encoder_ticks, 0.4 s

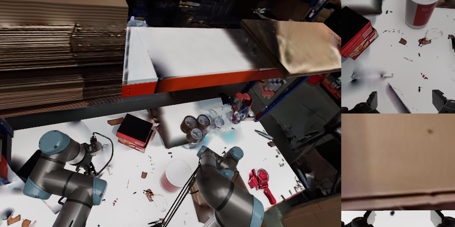R joints -143 -117 -107 -46 90 -48, 237 -722 10, -1 0 -100, 9 100 0, 88. L joints 57 -107 113 -106 -107 -124, 377 6 314, 0 -35 -94, -100 0 0, 88. Camera 46 17 1204, 46 -40 -79, -36 -90 25
419,712,832,1528,3069,1501,88,2701,825,3331,837,832,635,88

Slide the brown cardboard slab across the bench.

349,753,765,1555,3068,1432,88,2701,825,3331,837,832,635,88
